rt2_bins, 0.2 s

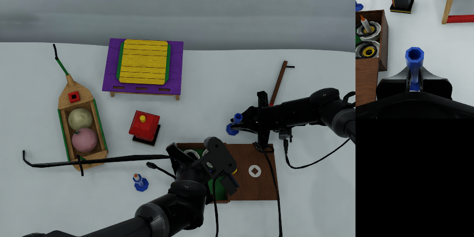R 443 -120 44, 3 76 -64, 100 -5 0, 11. L 325 -6 92, 52 -5 -85, 69 62 38, 20. Camera 163 18 791, 36 2 -93, 6 -100 0

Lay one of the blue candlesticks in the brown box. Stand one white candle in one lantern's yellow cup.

0 128 128 128 128 128 128 255 124 128 127 145 127 104 205
